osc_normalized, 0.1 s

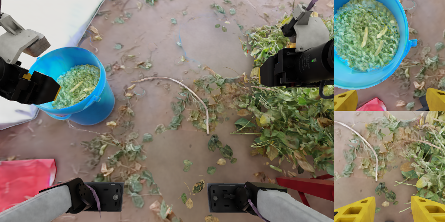R 280 -250 343, 36 2 -93, 3 -100 -1, 37. L 259 287 335, 28 -11 -95, -41 -91 -1, 69. Camera 79 -2 648, 35 0 -93, 1 -100 0

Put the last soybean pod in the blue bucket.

[0.000, 0.000, 0.000, 0.000, 0.000, 0.000, 0.20, 0.000, 0.000, 0.000, 0.000, 0.000, 0.000, -0.48]
